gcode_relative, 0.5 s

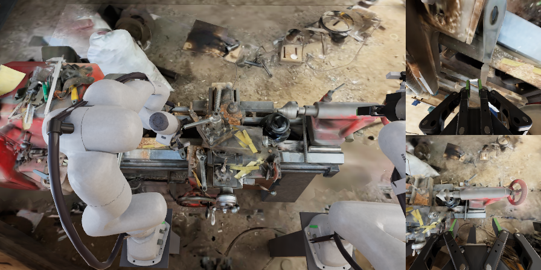R 353 -436 404, 51 -1 -86, 1 -100 2, 88. L 459 278 69, 42 -9 -90, -36 90 -26, 23. Camera -117 126 1129, 45 3 -89, 3 -100 -2

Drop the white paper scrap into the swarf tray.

T2 G91 G1 X3.3 Y-9.8 Z-4.8 A0.2 B0.8 C-1.2 S0.1
